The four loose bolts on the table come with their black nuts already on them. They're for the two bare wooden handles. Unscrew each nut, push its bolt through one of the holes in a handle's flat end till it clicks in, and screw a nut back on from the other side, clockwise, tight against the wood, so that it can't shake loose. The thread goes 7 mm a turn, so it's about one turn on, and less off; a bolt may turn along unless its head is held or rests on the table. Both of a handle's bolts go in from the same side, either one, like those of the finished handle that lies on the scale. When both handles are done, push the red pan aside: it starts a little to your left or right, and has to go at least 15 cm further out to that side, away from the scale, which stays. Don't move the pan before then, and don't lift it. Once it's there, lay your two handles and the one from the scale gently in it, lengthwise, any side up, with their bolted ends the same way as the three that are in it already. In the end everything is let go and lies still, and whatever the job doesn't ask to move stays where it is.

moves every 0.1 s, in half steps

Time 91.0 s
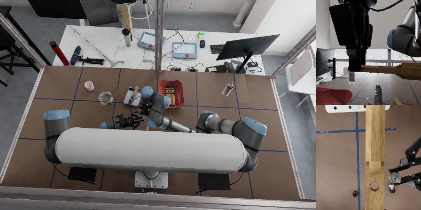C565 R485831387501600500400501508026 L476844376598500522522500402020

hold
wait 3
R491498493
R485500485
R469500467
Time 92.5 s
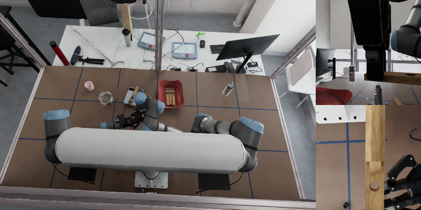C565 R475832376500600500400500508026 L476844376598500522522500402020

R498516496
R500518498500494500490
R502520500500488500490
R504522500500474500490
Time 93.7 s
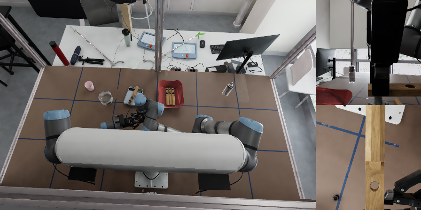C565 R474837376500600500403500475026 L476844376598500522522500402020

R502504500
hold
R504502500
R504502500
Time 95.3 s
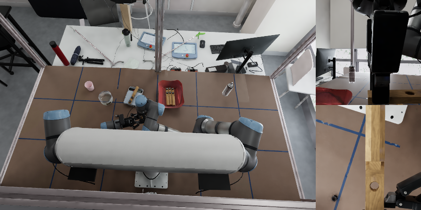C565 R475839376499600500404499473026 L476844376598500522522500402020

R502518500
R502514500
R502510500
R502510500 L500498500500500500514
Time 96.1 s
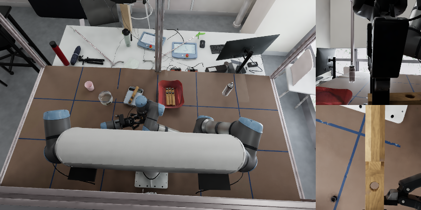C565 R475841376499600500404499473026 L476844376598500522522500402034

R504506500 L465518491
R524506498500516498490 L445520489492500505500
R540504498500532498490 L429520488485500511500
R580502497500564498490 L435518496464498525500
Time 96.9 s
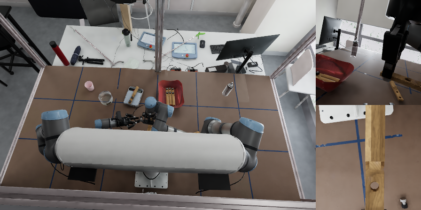C565 R494844375500600500403500524026 L466847375594527520527476407034

R698600494500656500490 L494512527395458582500
R694628492500654500490 L495518529397446586500
R688646493502650500490 L494524527400438587500
R658658494502626500490 L494552527406428589500
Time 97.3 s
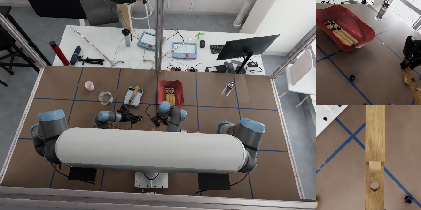C565 R517859374501600500437501577026 L467849379575564517555455430034

R630664496502604500490 L496578526412420592500
R590662498502570500490 L494620527420410596500
R556664497500544500490 L494654527427404599500
R530648497500524502490 L494670525440406596500
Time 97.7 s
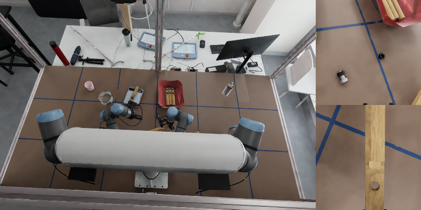C565 R529878374501600500467500594026 L468861383540591510588464468034

R514634499500512502490 L494678521452412591500
R506610499 L495650512469430573500
R502590500 L495622511479448556500
R500564500 L494582505489466537500
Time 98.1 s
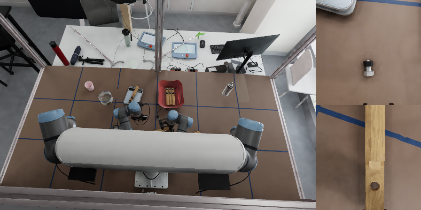C565 R531893374500600500471500596026 L467880385508600502600492502034

R500542500 L496552502494480523500
R498524500500498500515 L496530500497490512500
R498514500500498500515 L496516500499496506500
R498502500500498500515 L496510500
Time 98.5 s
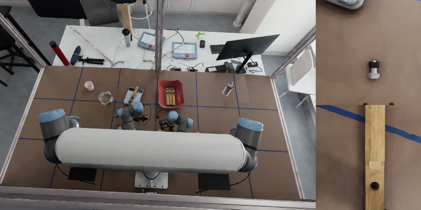C565 R531896374500600500470500596026 L467884385501600500600499508034

R496496500500500500515 L496506500
R498466500500500500515 L496506500
R498434500 L498504500
R515408507
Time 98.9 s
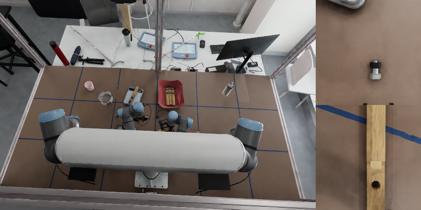C565 R531894373500600500470500595041 L467885385500600500600500508034

R534394515
R556418521
R573446526
R562476522
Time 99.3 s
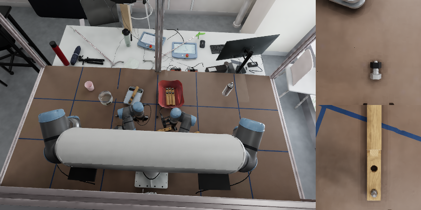C565 R537884375500600500470500595041 L467885385500600500600500508034

R546496518
R525502512
R513502507
R505502506
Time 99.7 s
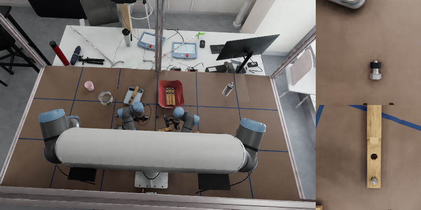C565 R541884376500600500470500595041 L467885385500600500600500508034

R502500504
hold
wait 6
L497504514
L495508531
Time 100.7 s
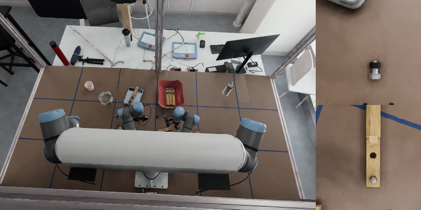C565 R542884377500600500470500595041 L467885386500600500600500508034

L494528545
L495546555
L498564544
L499576532
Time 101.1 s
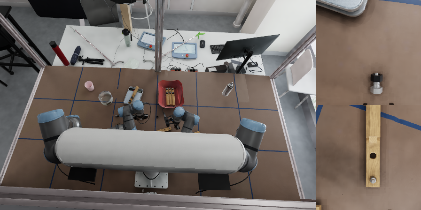C565 R542884377500600500470500595041 L466890391500600500600500508034

L500568518
L499558510
L500540504
L502526500
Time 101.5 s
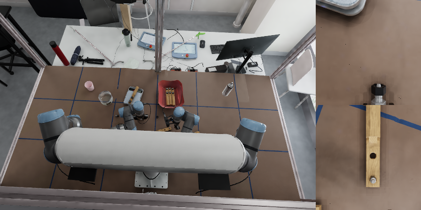C565 R542884377500600500470500595041 L466897393500600500600500508034

L502514500500500500466
L502508500500500500466
L502504500500500500466
hold
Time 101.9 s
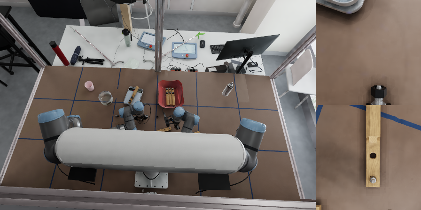C565 R542884377500600500470500595041 L466899393500600500600500508023

L500490500500502500475
L500482500500502500480
L500444500500502500480
L500408500500502500480
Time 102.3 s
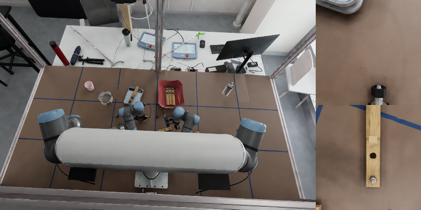C565 R542884377500600500470500595041 L467897392500600500600500507020

L500356500503508492490
L502314496505514484490
L505286486511534465490
L506268477517550448490
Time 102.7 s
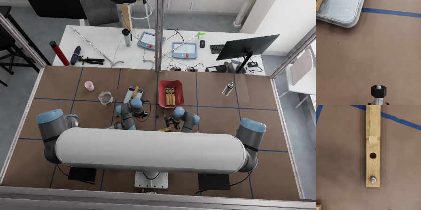C565 R542884377500600500470500595041 L468877392507600502600493500020

L511280469530566431490
L515294465541578420490
R500486500500500500493 L516340460554584413490
R500470500500500500493 L518378456564584410490
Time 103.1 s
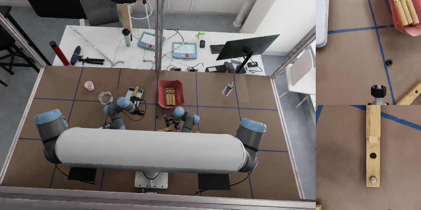C565 R542883377500600500470500595041 L470854389540591510588465468020

R500426500500500500493 L518418454574580411490
R500386502 L516446454584576412490
R498336504 L514466453593568413490
R498300502 L512476453598560413490
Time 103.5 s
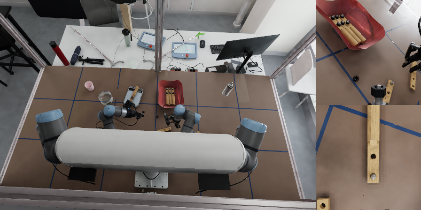C565 R541871377500600500470500595034 L474846384574566517556455430020

R482276498500514500500 L510482451607550414490
R465264493500526500500 L508484451613542413490
R424282485500558500500 L504486455607530420490
R388302478502584500500 L502486460598520429490
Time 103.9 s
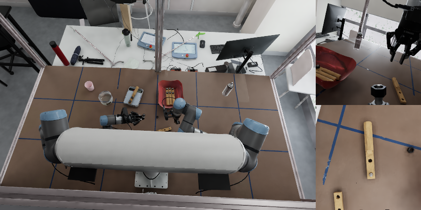C565 R537845376500600500481501598034 L476845379594527521527477407020

R349350470502614500500 L501488468575512445490
R320392464502634500500 L498492478555506461490
R299432456500648500500 L499494486534502475490
R287462455500656500500 L497496492519500486490
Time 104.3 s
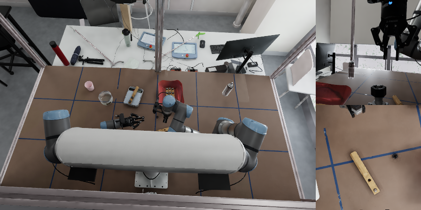C565 R517830372500600500532500595034 L476844376598503521521497402020

R281480454500658500500 L500498496509500493490
R277488454500660500500
R295496456500648500500
R314498461500634500500
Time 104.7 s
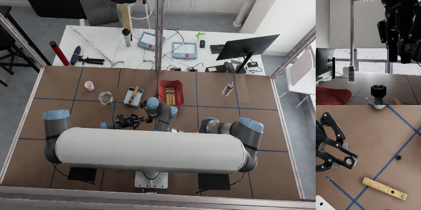C565 R492829367501600500582500557034 L476844375598500521521500402020

R357512469500602500500
R398526477500572500500
R437526488500544500500
R465520493500524500500
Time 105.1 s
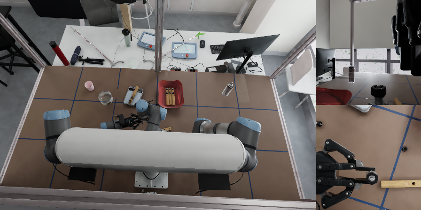C565 R478831364501600499597500525034 L476844375598500521521500402020

R482512498502512500500
R490506499502506500500
R494502501
R496500500
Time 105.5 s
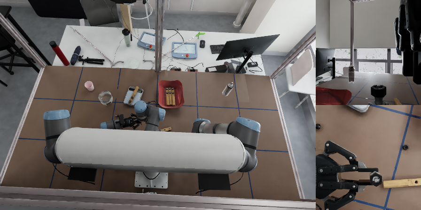C565 R476832363501600500598499522034 L476844375598500521521500402020

hold
hold
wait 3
R499500516
R497500532
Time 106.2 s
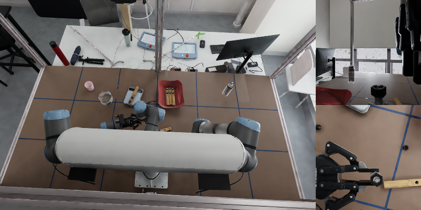C565 R476832364501600500598499521034 L476844375598500521521500402020

R492500561498498500500
R490500587
R491504577
R494506563
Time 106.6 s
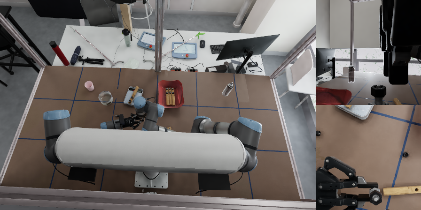C565 R475832372501600500598499522034 L476844375598500521521500402020

R496516541
R498526524
R499526514
R501526508
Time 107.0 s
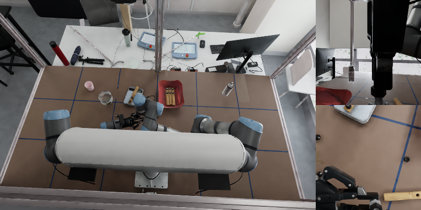C565 R474834375500600500597500522034 L476844375598500521521500402020

R505522506
R504516504
R504510502
R504508502
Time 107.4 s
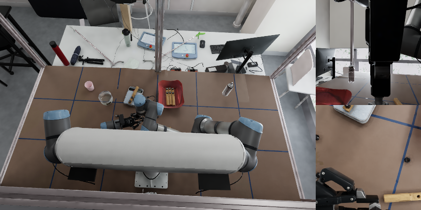C565 R474836376500600500597500522034 L476844375598500521521500402020

R504506502500498500466
R504504500500498500466
R502502500500484500466
R502500500500468500490
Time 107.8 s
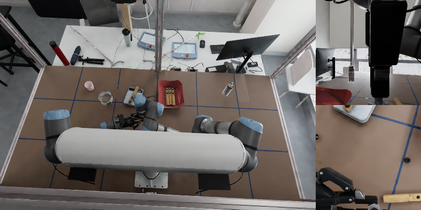C565 R474837376500600500597500525022 L476844375598500521521500402020

R500498500500436500476
R500496500500410500481
R500496500500384500481
R500496500500366500481
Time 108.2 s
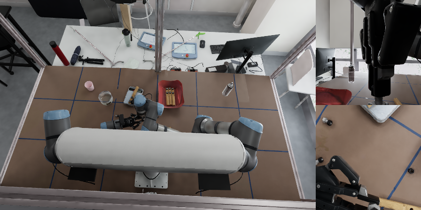C565 R474837376501600500583500555019 L476844375598500521521500402020

R500496500500354500490
R500496500500348500490
R500496500500344502490
R500496500500344502490
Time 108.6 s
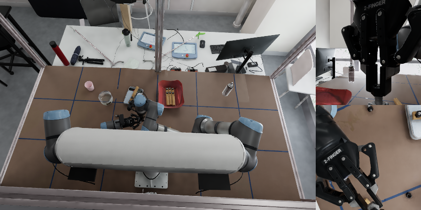C565 R474837376501600500535500594019 L476844375598500521521500402020

R500496500500344502490
R500496500500344500490
R500496500500344500490
R500496500500342500490
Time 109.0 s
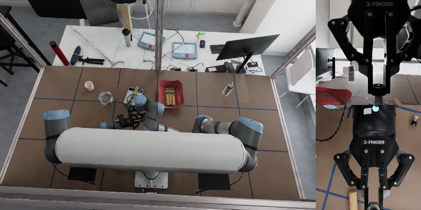C565 R474836376500600500470500595019 L476844375598500521521500402020

R500496500500342500490
R500496500500342500490
R500496500500344500490
R500496500500344500490
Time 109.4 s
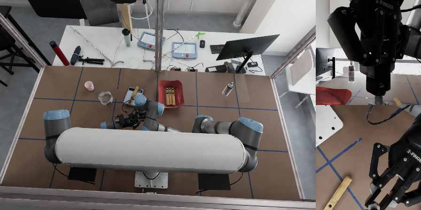C565 R474836376500600500417500556019 L476844375598500521521500402020

R500496500500344500490
R500496500500344500490
R500492500500344500490
R500490500500342500490
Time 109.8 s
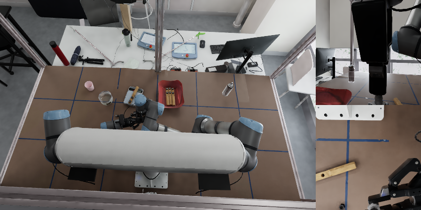C565 R474836376500600500400500494019 L476844375598500521521500402020

R500484500500342500490
R500478500500342500490
R500468502500344500490
R500460502500344500490
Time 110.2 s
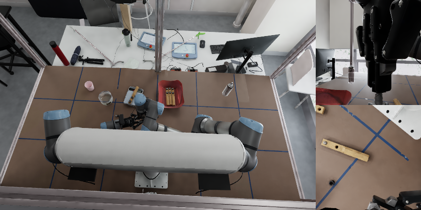C565 R474835375500600500426500433019 L476843375598500521521500402020

R498458502500344500490 L500504502
R498460502500344500490 L500506502
R510466499500346500490 L508530499497498514490
R522472498502348502490 L518552498494498525490
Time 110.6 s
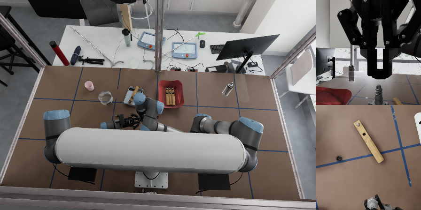C565 R475831375500600499482499402019 L476845376598501522522500402020

R565492488502366502490 L533598493488496547490
R604508478500384502490 L547636488482494566490
R656552468500416500490 L559672483477494580490
R693586460500444500490 L562694480476492591490
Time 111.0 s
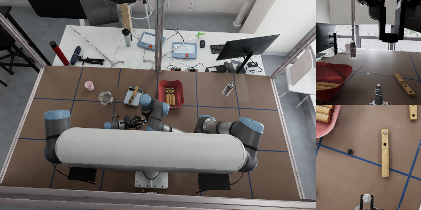C565 R486832373500600500532500405019 L482859375594527523524499403020

R699630458500468500490 L556694481477492582490
R693660458500484500490 L549688482481492574490
R652682466500492500490 L535650485487494553490
R610696472 L523616488491496535490
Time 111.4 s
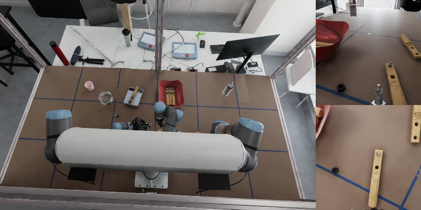C565 R508851369500600499541499409019 L488881373580556523528499404020

R569698482 L513576491496498520490
R539700488 L508544495497500510490
R522676494 L506522497
R510650495 L504510498
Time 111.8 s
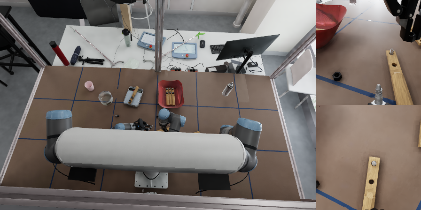C565 R515874367500600499541499409019 L489889373576561523529500404020

R504606498 L504504498
R502568498 L502502496
R500538498
R500520500
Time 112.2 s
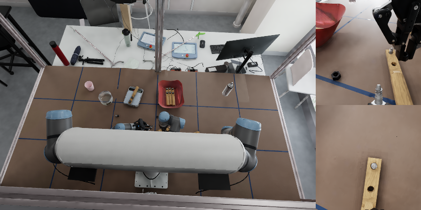C565 R515884367500600499542499409019 L489889373576562522528500404020

R498508500
R498504500
hold
hold
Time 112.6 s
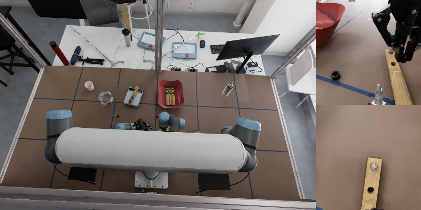C565 R515885367500600499541499409019 L489889373576562522528499404020

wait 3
R517498509 L510498495
R535498515 L521498490
R569498530 L521498490
R598498543 L521500492
R596498543 L514508495
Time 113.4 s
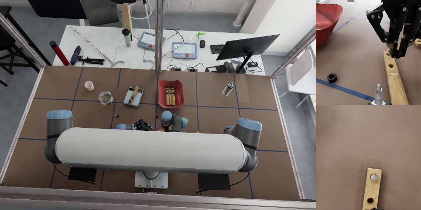C565 R522885369500600499542499409019 L491889371576562522528499404020

R588498538 L510518497
R563500526 L504532500
R540502518 L502542500
R523508510 L502542500
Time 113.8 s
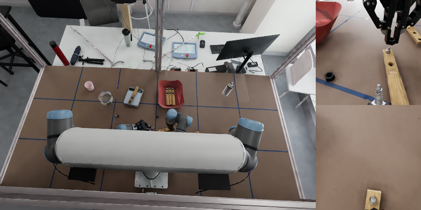C565 R530885373500600499542499409019 L492892371576562522528499404020

R513516507 L502540500
R506524503 L502530502
R506532503 L502522502
R504534502 L500514502
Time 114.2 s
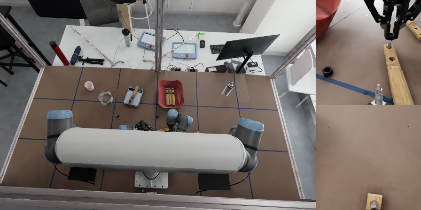C565 R531888374500600500542500409019 L492896371576562522528499404020

R504534500 L500508502
R504530500 L500504500
R504526500
R506522499500512500490
